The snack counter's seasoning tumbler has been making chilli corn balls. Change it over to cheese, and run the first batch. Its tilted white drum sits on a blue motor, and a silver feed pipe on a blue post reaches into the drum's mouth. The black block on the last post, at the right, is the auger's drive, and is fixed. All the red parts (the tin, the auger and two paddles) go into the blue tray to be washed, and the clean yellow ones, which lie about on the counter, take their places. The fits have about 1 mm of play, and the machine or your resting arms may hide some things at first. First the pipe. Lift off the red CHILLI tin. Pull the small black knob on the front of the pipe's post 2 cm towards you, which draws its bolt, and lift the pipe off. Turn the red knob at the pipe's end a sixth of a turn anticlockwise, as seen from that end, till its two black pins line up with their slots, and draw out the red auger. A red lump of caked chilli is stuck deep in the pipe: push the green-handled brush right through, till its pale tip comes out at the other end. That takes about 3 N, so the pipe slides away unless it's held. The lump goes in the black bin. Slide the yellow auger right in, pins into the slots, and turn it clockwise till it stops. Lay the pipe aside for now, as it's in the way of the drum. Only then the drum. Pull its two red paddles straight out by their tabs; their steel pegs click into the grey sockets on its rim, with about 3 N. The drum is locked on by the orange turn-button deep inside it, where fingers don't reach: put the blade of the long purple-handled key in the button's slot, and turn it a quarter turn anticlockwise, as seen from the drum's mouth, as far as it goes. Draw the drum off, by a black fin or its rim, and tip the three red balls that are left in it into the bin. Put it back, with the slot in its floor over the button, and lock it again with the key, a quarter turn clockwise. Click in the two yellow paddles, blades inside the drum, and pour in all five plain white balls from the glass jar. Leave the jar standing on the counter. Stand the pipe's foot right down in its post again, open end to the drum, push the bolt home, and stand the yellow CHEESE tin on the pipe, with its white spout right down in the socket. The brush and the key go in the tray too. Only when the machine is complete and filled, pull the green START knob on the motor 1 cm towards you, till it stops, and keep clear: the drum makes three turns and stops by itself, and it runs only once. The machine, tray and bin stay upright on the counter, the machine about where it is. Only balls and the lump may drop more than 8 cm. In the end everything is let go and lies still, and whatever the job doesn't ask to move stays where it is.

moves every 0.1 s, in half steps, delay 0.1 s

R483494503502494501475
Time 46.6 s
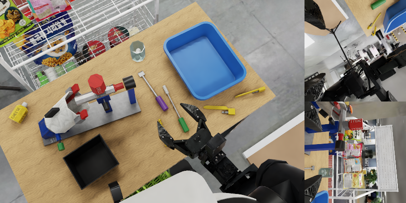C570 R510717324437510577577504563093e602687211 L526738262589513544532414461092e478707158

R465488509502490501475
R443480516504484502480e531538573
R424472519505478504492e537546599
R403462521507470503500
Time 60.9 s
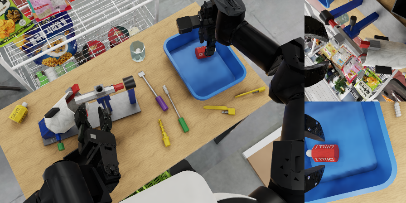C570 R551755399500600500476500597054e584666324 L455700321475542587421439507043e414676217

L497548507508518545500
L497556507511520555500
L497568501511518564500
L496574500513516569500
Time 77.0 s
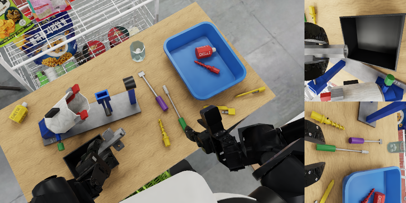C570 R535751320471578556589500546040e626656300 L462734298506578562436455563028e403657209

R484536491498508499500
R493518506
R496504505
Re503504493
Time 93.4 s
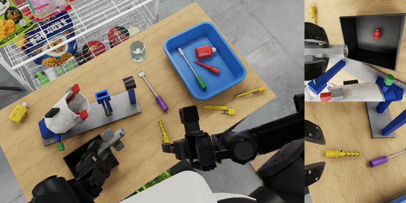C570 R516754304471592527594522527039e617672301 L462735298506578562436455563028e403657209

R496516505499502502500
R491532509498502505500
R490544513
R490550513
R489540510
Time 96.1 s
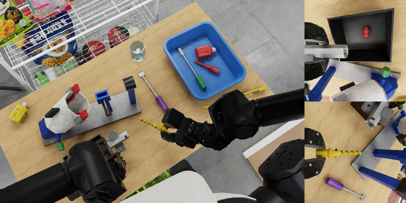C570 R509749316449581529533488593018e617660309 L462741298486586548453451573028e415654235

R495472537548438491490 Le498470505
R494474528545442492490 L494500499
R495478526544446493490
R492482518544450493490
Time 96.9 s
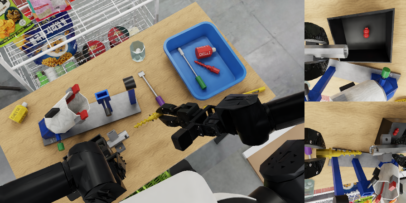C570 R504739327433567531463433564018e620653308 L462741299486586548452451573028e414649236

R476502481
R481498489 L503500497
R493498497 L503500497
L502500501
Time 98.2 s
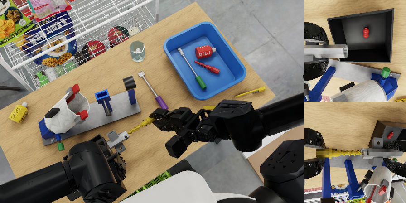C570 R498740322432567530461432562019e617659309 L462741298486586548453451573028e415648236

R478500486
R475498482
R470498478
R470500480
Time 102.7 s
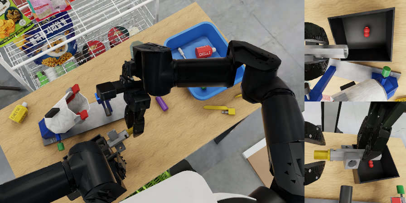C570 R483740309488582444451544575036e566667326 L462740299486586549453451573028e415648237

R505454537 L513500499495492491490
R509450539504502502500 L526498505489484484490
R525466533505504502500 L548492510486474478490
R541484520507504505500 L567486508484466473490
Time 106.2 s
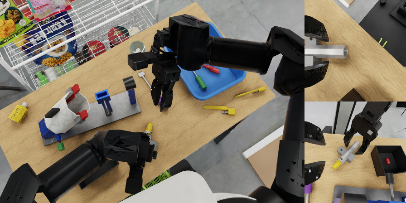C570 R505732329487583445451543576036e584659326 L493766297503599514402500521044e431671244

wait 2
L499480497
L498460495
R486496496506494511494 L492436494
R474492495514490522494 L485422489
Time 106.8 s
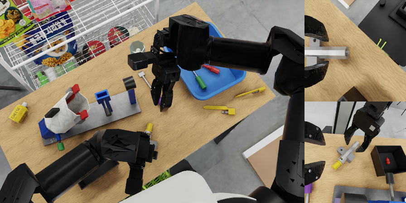C570 R504732329485583447449539576034e586659326 L493759295503599514402500521044e428669242

R462488483525484533500 L466424478
R451486476532478541500 L446434469
R447482466540472544500 L418452453
R446482463544472544500 L402464444e429482414
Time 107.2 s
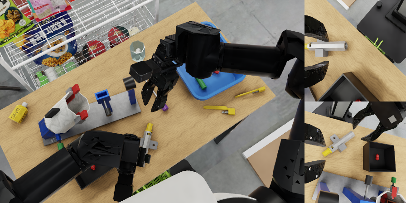C570 R495729328469587463434509575030e593659324 L485747289503599514402500521044e420663236

R445478456546470540500 L392482437e433488400
R444478453549470537500 L393492435
R441478450552472532500 L396498434
R442480448553474528500 L397498437
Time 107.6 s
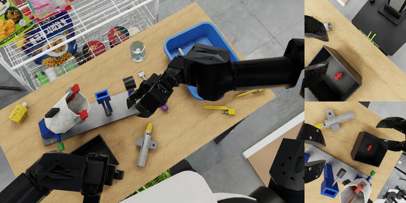C570 R482724323448585488425462554030e600659321 L464743276504599514402500522044e407660218

R435476454555474524500 L412492448
R432476457556476521500 L427488457
R426476469557478519500 L449488471
R425484476555480514500 L462490481
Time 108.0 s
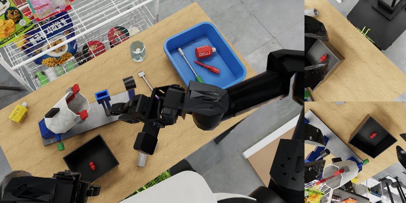C570 R466717317431571517430429511030e592664322 L446742265503599514402500521044e401656201

R434496491550486507500 L482492492
R444506499544490504500 L492496499
R461512504531494503500e458526497
R477518503520496500500
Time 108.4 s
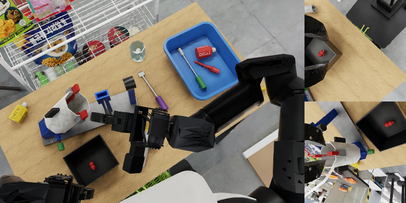C570 R454715317426559532434427483030e581669323 L444741264503599514402500521044e401655198

R490514502507498499500
R499510497
R501504498
hold
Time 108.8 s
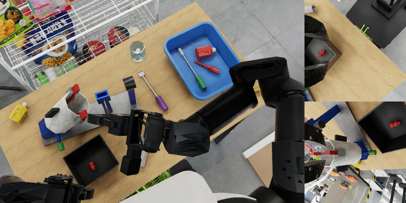C570 R452717317425557534434428478030e578671323 L444741264503599514402500521044e401655198

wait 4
R487512505
R474522510
R466526513
R462528516502500501500
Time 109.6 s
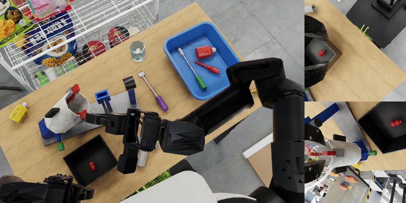C570 R448720319426557534434428478030e575673322 L444741264503599514402500521044e401655198

R469524515
R478520510
R487510505500500500470
R496502500500500500470
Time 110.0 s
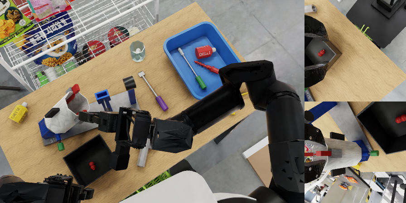C570 R443724322425557535434428478025e571674322 L444741264503599514402500521044e401655198

R499500497500500500480
R499500497500500500490
R499500497500500500490
R500500496500500500490
hold
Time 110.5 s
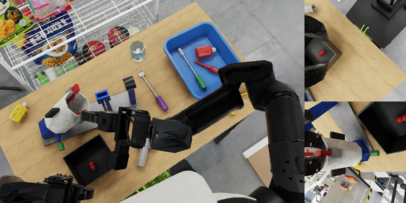C570 R443724322426557535434428478011e571674322 L444741264503599514402500521044e401655198

hold
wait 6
R509488504
R520478509
R527472514
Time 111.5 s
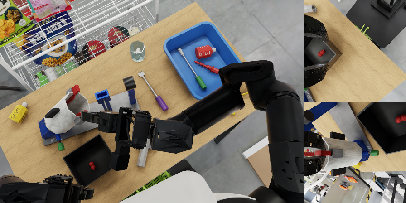C570 R445722322425557535435428478011e573673322 L444741264503599514402500521044e401655198

R526470511
R535460520
R545446527
R554430535
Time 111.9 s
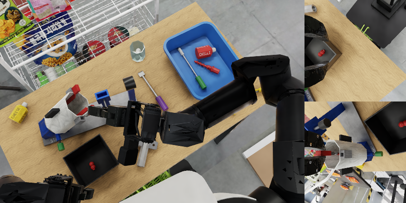C570 R452716325426557535434428478011e580668324 L444741264503599514402500521044e401655198

R560422538
R561410549521492492490
R559404555539486482490
R563404570544484476490e564430489
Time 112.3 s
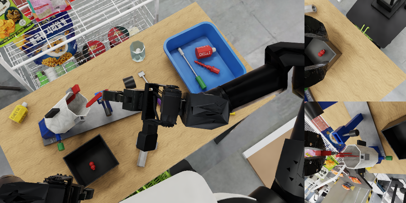C570 R465702333428558537431434469011e595656324 L444741264503599514402500521044e401655198

R572410580545482472490e564434480
R580434597543482467490
R587456604541482461490
R591492606540480454490
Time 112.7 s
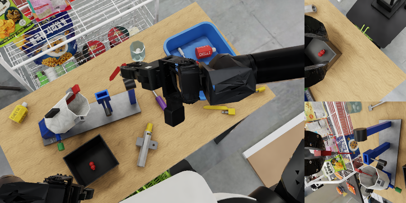C570 R480689348436562545426466442011e606643321 L444741264503599514402500521044e401655198

R589518605539480452490
R584548596535476446490
R581566588531474439490
R572578575524472436490
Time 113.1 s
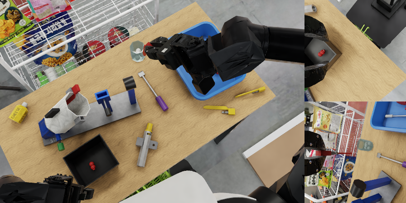C570 R500698370456571554438519424011e606639321 L444741264503599514402500521044e401655198

R568580568520472435490
R563580561517470433490e436518531
R559582555512468433490e430520530
R552580550505468434490
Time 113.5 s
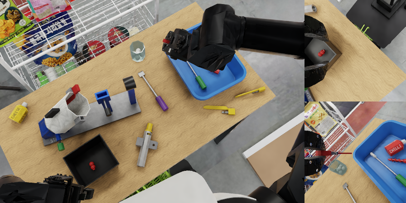C570 R513715384480580557476552418011e593640327 L444741264503599514402500521044e401655198

R556580547502466431490
R554574546498466431490
R559574544494466430490
R560566548491466431490
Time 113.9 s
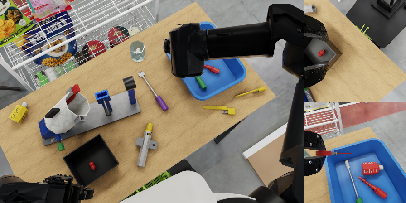C570 R522730391503584554519552417011e579639331 L444741264503599514402500521044e401655198

R561560549489468432490
R559552550487470435490
R556548547484472438490
R544536539483478449490
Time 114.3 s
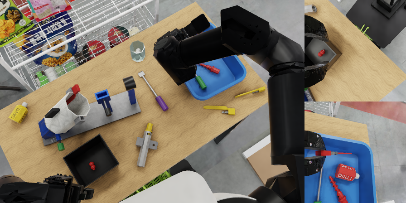C570 R531743399530582548559523423011e559636331 L444741264503599514402500521044e401655198

R534530528486484457490
R519530517492492474490
R509536510498496490490
R508536508
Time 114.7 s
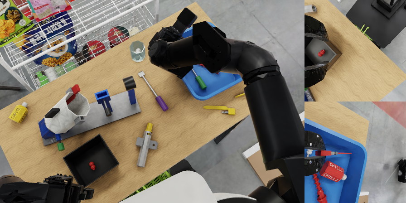C570 R536751403545577545571500429011e547643329 L444741264503599514402500521044e401655198

R504536502
R500520500
R498504499
R499498502
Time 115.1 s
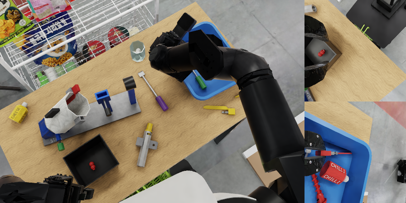C570 R537757403546576545571499430011e545649327 L444741264503599514402500521044e401655198

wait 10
R499500502500500500514
R499500502500500500512
R499502497498500499509
R498502495
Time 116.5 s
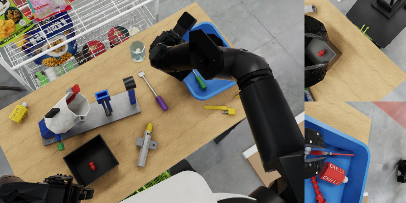C570 R537756404546576546571500429020e545649327 L444741264503599514402500521044e401655198

R497502497
R497502497
R497502497
R486486487
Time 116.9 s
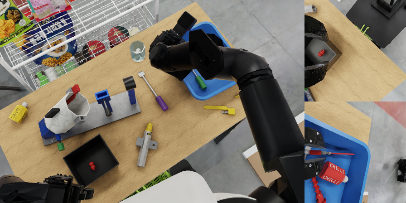C570 R537756404546576545570499429021e545648328 L444741264503599514402500521044e401655198

R476468476
R456446465496502509522
R443434457493504516522
R423420453489504524516
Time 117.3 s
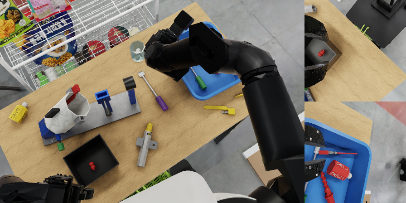C570 R531748398544579543569501428032e546640328 L444741264503599514402500521044e401655198

R410418442487506529506
R401418441486508531500
R398422439486506531500
R396430439484506530500
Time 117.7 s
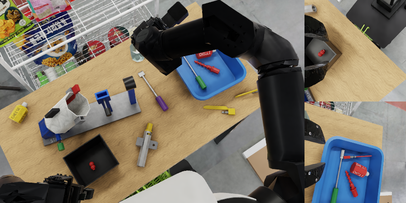C570 R511730386526591532563509423043e549625329 L444741264503599514402500521044e401655198

R394436438485508528500
R390444438485510528500
R385450434483508528500
R383460433482508527500
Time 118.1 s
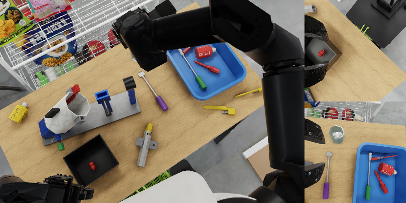C570 R488718372508598519555512417043e548620327 L444741264503599514402500521044e401655198

R381470432482510527500
R382482430482510527500
R380488429481510529500
R384492431480510526500
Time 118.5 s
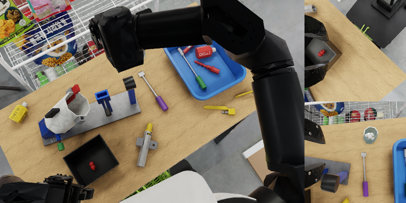C570 R464713358489599506546510412043e541622325 L444741264503599514402500521044e401655198

R388492433479510523500
R404494444480508520500
R422498454484506517500
R448508470490504513500
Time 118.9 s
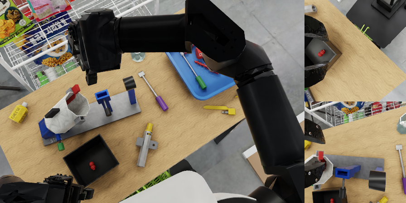C570 R445711347475597495540505408043e533627323 L444741264503599514402500521044e401655198

R466516478491502509500
R484514491494502504500
R494506493
R496502494
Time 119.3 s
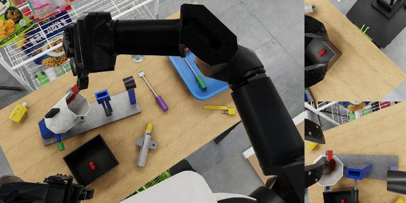C570 R440713345470595490538503407043e531630322 L444741264503599514402500521044e401655198

R498502495
R497502497
R497502497
R498502495
R500502496
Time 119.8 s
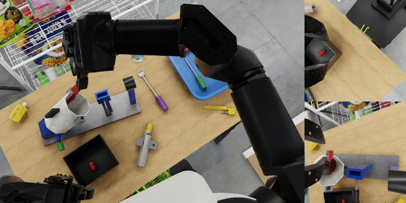C570 R439713344470595490538502407043e531630322 L444741264503599514402500521044e401655198

R500502496
R499502497
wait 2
R499502497
R494518493
R491536491
R487548490503498499500
